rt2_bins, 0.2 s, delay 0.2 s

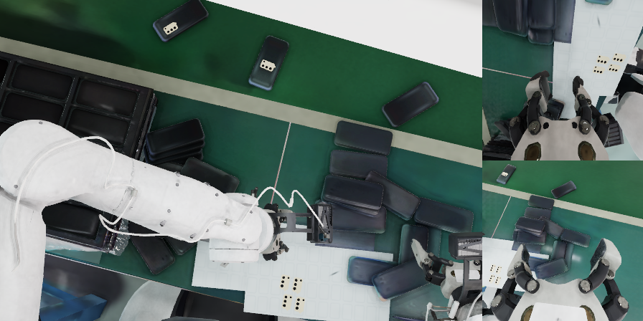R 354 -349 163, 78 22 -58, 27 -96 0, 120. L 296 -66 65, 10 -36 -93, -97 -23 -1, 42. Camera 237 2 1148, 17 4 -99, 24 -97 0

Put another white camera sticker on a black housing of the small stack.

0 128 128 128 128 128 128 0 105 121 119 131 129 119 181
